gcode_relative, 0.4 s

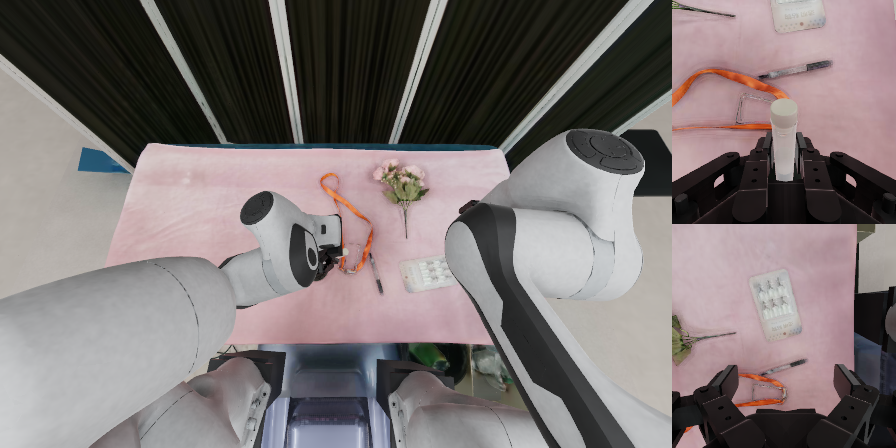R 329 -254 310, -1 0 -100, -100 2 1, 85. L 346 14 144, 4 -40 -92, -100 -8 0, 19. Camera 144 4 849, 39 1 -92, 6 -100 1

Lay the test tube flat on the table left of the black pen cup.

T2 G91 G1 X0.0 Y-2.7 Z8.1 A0.0 B0.0 C0.0 S0.0
